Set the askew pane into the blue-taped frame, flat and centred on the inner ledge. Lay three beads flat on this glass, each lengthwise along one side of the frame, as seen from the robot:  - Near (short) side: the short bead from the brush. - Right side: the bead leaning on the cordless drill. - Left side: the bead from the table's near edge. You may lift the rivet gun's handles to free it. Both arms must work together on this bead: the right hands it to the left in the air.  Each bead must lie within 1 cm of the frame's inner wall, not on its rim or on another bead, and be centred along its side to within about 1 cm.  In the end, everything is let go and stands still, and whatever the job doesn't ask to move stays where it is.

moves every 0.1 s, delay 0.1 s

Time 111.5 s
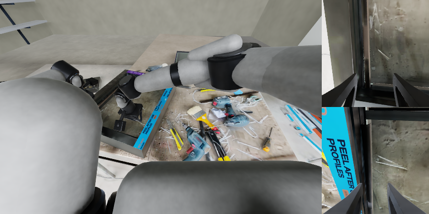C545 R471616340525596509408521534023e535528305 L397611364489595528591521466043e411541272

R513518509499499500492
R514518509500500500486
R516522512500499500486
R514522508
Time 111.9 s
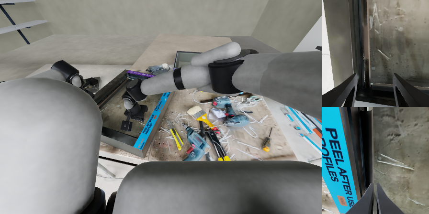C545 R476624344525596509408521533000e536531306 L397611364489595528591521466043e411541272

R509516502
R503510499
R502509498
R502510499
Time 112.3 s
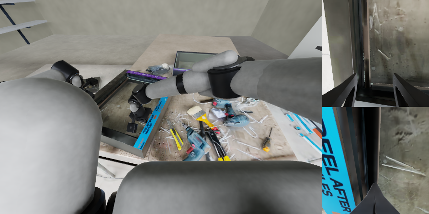C545 R479630345526596508408522534000e537534306 L397611364489595528591521466043e411541272

R502510499
R501506499
R500503499
R500502497
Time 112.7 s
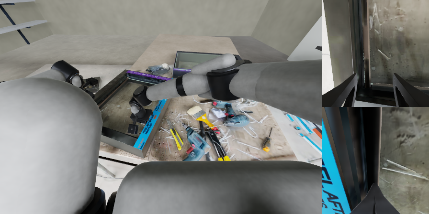C545 R479631345526596509408521534000e537535306 L397611364489595528591521466043e411541272

R500502496
R500503494
R500503493
R499502492
R498502492
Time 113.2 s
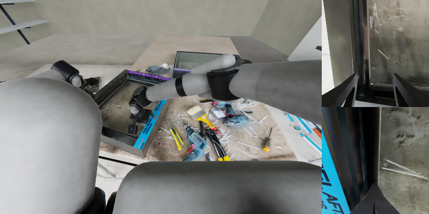C545 R479631344526596509408521534000e537535306 L397611364489595528591521466043e411541272

R497493494
R495484496
R491481496499505501500
R489482498498511503500
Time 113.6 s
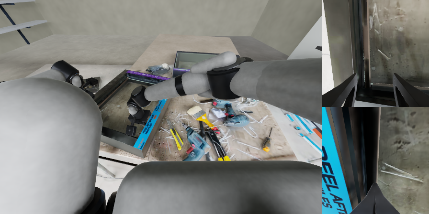C545 R476627343524597507409520537000e537534306 L397611364489595528591521466043e411541272

R488489495497516505500
R487492493496517505500
R486494492496518505500
R485495491495518506500
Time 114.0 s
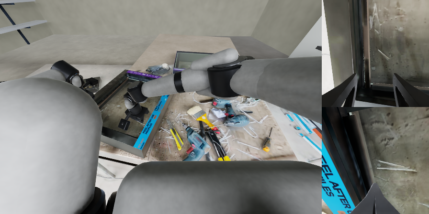C545 R472624342519598499418516555000e536534307 L397611364489595528591521466043e411541272

R484494491495518506500
R484495491495518506500
R484496490495518506500
R484497491496518507500
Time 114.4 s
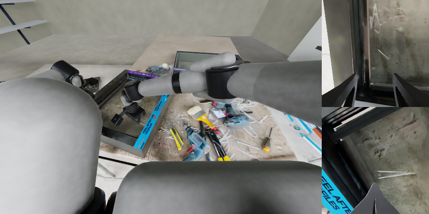C545 R467622339510599489434515574000e535536307 L397611364489595528591521466043e411541272

R484498491496518507500
R484498490496517507500
R485499490495517506500
R485500491495518506500
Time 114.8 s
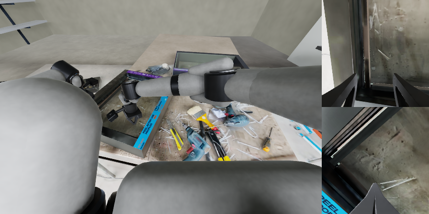C545 R462622337498599484454513588000e535540307 L397611364489595528591521466043e411541272

R486502491495518507500
R487503491496518507500
R487503490495518506500
R488504491495518506500
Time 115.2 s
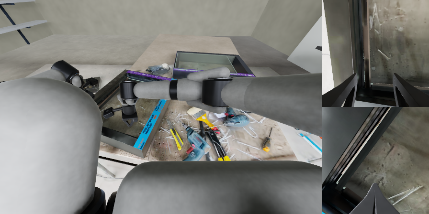C545 R457623334485597481476515596000e535546307 L397611364489595528591521466043e411541272

R492502494497511504500
R492502492497509504500
R492501495497511504500
R492502493496511505500
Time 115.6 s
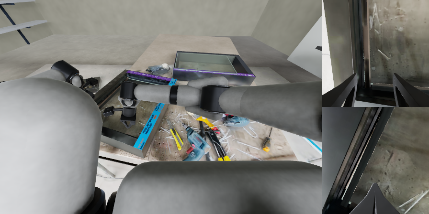C545 R454625333477596482492517598000e536552306 L397611364489595528591521466043e411541272

R492502493496510504500
R492501493497511504500
R493502494497511504500
R493501493497508504500
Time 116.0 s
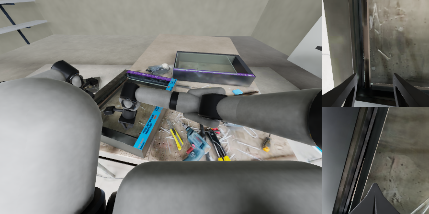C545 R451626331469594483506520598000e537558305 L397611364489595528591521466043e411541272

R497500497498504502500
R498498498
R498497499
R498497499
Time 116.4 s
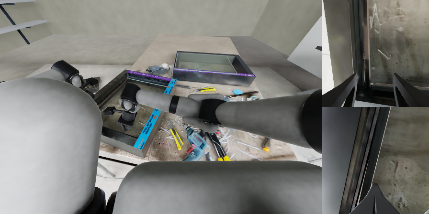C545 R451627331468593483509521597000e537562304 L397611364489595528591521466043e411541272

R498497499
R499498498
R499498499
hold
hold
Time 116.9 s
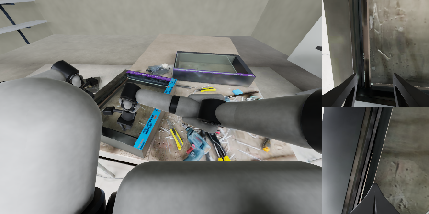C545 R450626330467593483508521597000e537562304 L397611364489595528591521466044e411541272

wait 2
R500506496
R499512492499500499500
R499514492
R499513493
R500511498
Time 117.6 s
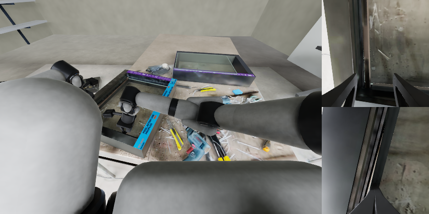C545 R450630327467592481509524597000e536564303 L397611364489595528591521466044e411541272

R500511500
R502510500
R504509499
R503509498
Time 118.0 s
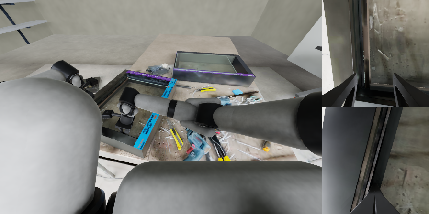C545 R448630327466592481508523597000e535564303 L397611364489595528591521466044e411541272

R501509498e496496500
R499509497e495495500
R501509497
R506499501
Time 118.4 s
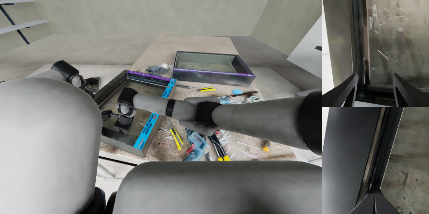C545 R446630327466592482508522597000e534563303 L397611364489595528591521466044e411541272

R509490504
R517476508500500498514
R520463510501500499513
R530458510504501497531
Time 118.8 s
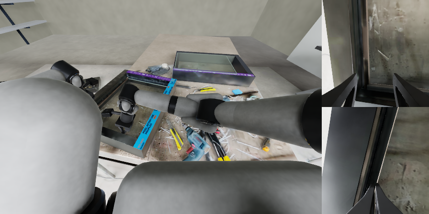C545 R451622328467593481509523597012e538560305 L397611364489595528591521466044e411541272

R541461508505502495521
R537475506505503494529
R529487507506504495519e519491503
R520495502505503496511e513494502
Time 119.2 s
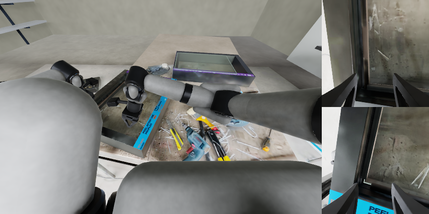C545 R463611329472595487514517598049e547556308 L397611364489595528591521466044e411541272

R517495502504502496500
R513495502503501497500
R510495502503501498500
R509496502503501498500
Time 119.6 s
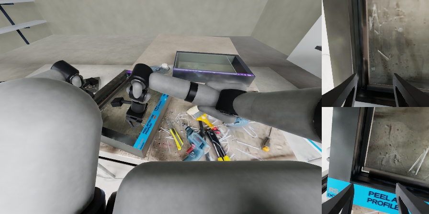C545 R468609329476597492516512598050e551555308 L397611364489595528591521466044e411541272

R509496502502501498500
R509495502502501498500
R509495503503501498500
R507496503
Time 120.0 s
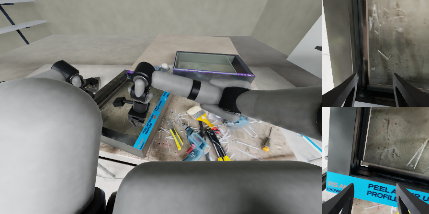C545 R471608329478597494518510598050e552554308 L397611364489595528591521466044e411541272

R504498502
R502499502e501492501
R501499502e501492501
R501499503
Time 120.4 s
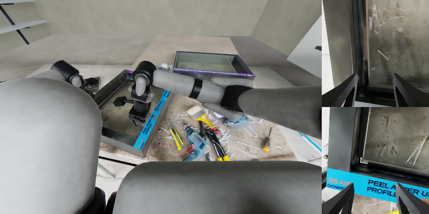C545 R471607329478597495517510598050e553552308 L397611364489595528591521466044e411541272

R502501502
R502501501
hold
hold
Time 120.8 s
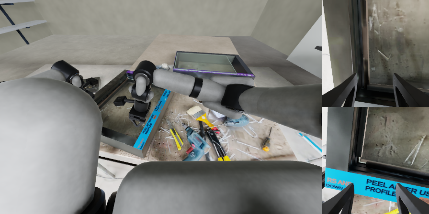C545 R472608330478598495518509598050e553552309 L397611364489595528591521466044e411541272

hold
hold
hold
R507499502
R515499505500499499500
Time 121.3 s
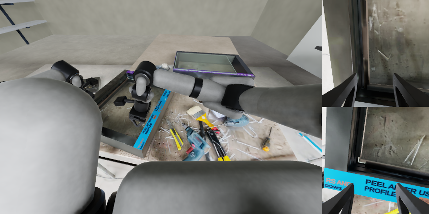C545 R473608330478597496518508598050e555549309 L397611364489595528591521466044e411541272

R530499511500498499500e526465501
R538498514501497499500e533457498
R552496521502498498500
R557497523503498498500
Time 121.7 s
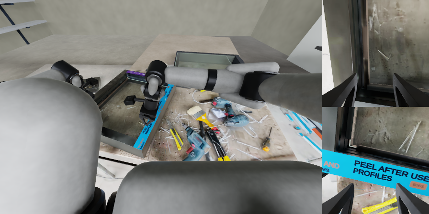C545 R486608334479598495514508599050e565538307 L397611364489595528591521466044e411541272

R560498523503498498500
R560498523502497498500
R559497522502497498500
R559496522502497498500
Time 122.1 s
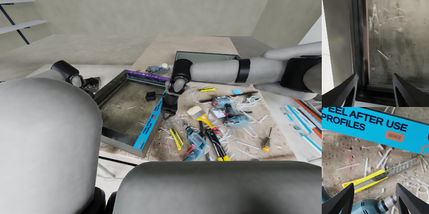C545 R509609343481598497510505599050e580527301 L397611364489595528591521466044e411541272

R558498521502497499500
R558500521501497498500
R560504522501498498500
R560505522502498498500
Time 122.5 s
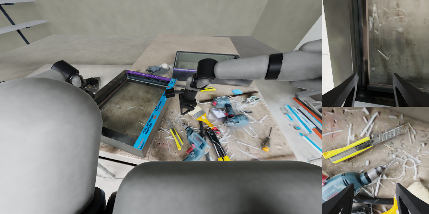C545 R531609351482598498504503600050e589521294 L397611364489595528591521466044e411541272

R559508521501498498495
R558510520500498498495
R557513520500499499491
R556517518500499499494e513515494
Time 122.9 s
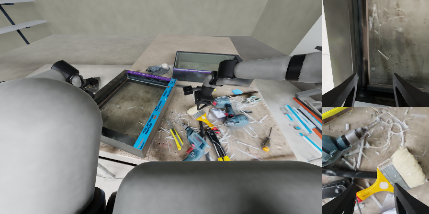C545 R553613360484599499500501600042e595521290 L397611364489595528591521466044e411541272

R555519518500499499491e511519497
R554520518500499499495
R553522516499499499492
R551521516499499499495
